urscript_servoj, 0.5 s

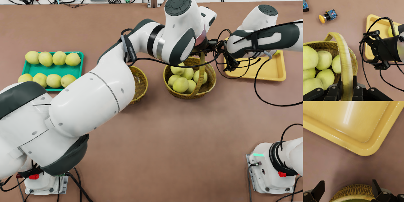R joints 22 9 -2 -138 16 149 76, 469 -337 91, 0 13 -99, -94 -35 -4, 88. L joints 82 -45 -128 -80 -50 132 -37, 405 -193 272, 19 -42 -89, -4 -91 42, 21. Camera -53 20 938, 35 1 -94, -1 -100 -1
servoj([0.3821, 0.1574, -0.0381, -2.4139, 0.2776, 2.6012, 1.3257]) # right
rq_move(1) # right
servoj([1.4386, -0.7934, -2.2301, -1.3919, -0.8642, 2.3119, -0.6378]) # left
rq_move(196) # left

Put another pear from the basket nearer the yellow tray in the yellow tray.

servoj([0.4748, 0.0472, 0.0267, -2.5742, 0.3086, 2.7920, 1.5917]) # right
rq_move(0) # right
rq_move(255) # left
